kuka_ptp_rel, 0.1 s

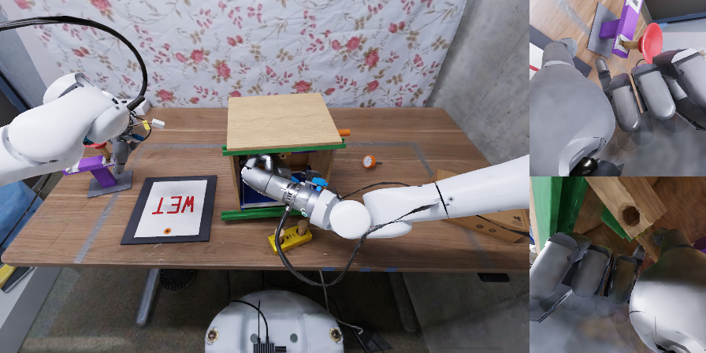R joints 14 -48 -121 -115 -158 -16 38, 513 54 213, 90 14 42, 15 -99 1, 14, tips -54 -152 226, -54 -174 228, -20 -142 134, -1 -145 130, 17 -145 120. L joints 29 79 40 -133 58 23 -71, 475 395 187, -19 73 -65, 98 19 -8, 31, tips -76 147 216, -76 188 216, -35 150 115, -16 152 116, 7 157 113. Camera 42 28 609, 68 1 -74, 0 -100 -1

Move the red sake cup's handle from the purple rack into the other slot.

R: GRIP(0.0)
L: PTP_REL {A1 0.60, A2 -0.49, A3 1.77, A4 0.17, A5 5.18, A6 -0.97, A7 -0.03}
L: GRIP(33.4)
